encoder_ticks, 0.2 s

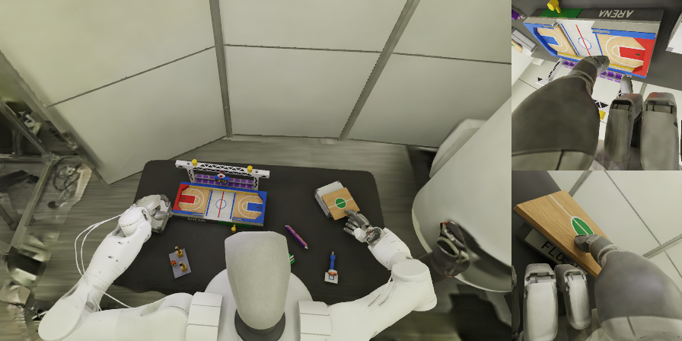R joints 86 -59 -42 65 54 14 -12, 529 -375 63, 69 72 0, 0 0 100, 6, tips -44 -84 191, -41 -95 192, -28 -73 99, -8 -77 94, 10 -84 84. L joints 132 -101 -45 115 -76 14 -24, 420 380 197, 21 -32 -92, 84 54 0, 27, tips -50 75 194, -47 109 192, -28 77 99, -7 79 94, 11 85 83. Camera -85 15 1320, 54 2 -84, 7 -100 2
3027,1381,1570,2784,2668,2210,1914,6,-44,-84,191,-41,-95,192,-28,-73,99,-8,-77,94,10,-84,84,3544,898,1531,3353,1183,2206,1778,27,-50,75,194,-47,109,192,-28,77,99,-7,79,94,11,85,83

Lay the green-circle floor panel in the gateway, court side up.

3027,1381,1570,2784,2668,2210,1914,0,-44,-83,192,-41,-95,191,-28,-73,99,-8,-77,94,10,-85,84,3554,1009,1477,3336,1452,2133,1717,29,-50,75,194,-47,109,192,-28,77,99,-7,79,94,11,85,83
